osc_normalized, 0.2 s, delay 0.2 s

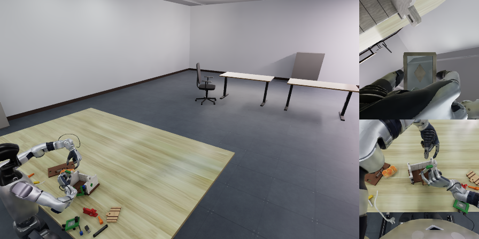R 268 -7 199, 78 62 -2, -51 67 53, 43, tips -2 68 136, 0 125 134, -11 81 87, -26 81 86, -39 85 77. L 310 -17 254, -68 4 -73, 52 -68 -52, 48, tips -1 68 136, -1 130 135, 12 82 88, 27 82 88, 40 85 79. Camera -206 -1270 1109, 76 50 -41, 55 -84 0

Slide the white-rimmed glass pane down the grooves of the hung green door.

[0.000, 0.000, 0.000, 0.000, 0.000, 0.000, 1.00, 0.000, 0.000, 0.000, 0.000, 0.000, 0.000, 0.000, 0.000, 0.000, 0.000, 0.000, 0.000, 0.000, 0.000, 0.000, -0.036, -0.002, -0.039, 0.000, 0.000, 0.004, -0.14, 0.000, 0.000, 0.000, 0.000, 0.000, 0.000, 0.000, 0.000, 0.000, 0.000, 0.000, 0.000, 0.000, 0.000, 0.000]
